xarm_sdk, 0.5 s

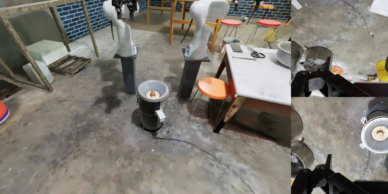R 422 -184 835, 28 -3 -96, -87 42 -26, 88. L 345 364 864, 47 -2 -88, -2 100 -3, 87. Camera 1082 -33 984, -72 -7 -69, -9 100 0
right.set_servo_cartesian([422.2, -183.5, 834.6, -164.7, 5.4, -114.3])
right.set_gripper_position(850)
left.set_servo_cartesian([345.4, 364.1, 863.7, -178.1, 27.9, -177.7])
left.set_gripper_position(847)

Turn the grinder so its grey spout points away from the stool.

right.set_servo_cartesian([470.9, -111.2, 762.2, -172.0, -4.7, -81.1])
